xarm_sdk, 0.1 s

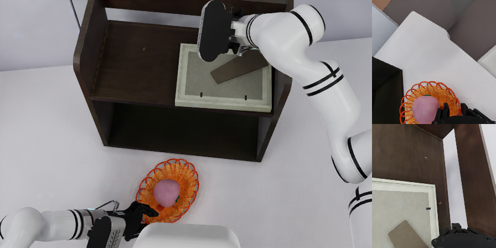R 587 -119 308, 61 17 -77, 79 -17 59, 0. L 262 65 42, 18 -69 -70, -71 41 -58, 29. Camera -3 1 1094, 43 -3 -90, -6 -100 0
right.set_servo_cartesian([587.2, -119.4, 307.6, 142.8, -13.8, 88.1])
right.set_gripper_position(0)
left.set_servo_cartesian([262.3, 64.6, 41.9, -140.7, -24.6, -138.7])
left.set_gripper_position(394)

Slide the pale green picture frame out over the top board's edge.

right.set_servo_cartesian([583.7, -118.7, 282.4, 145.5, -15.9, 85.8])
left.set_servo_cartesian([261.0, 83.8, 70.5, -138.9, -23.6, -139.5])
left.set_gripper_position(615)
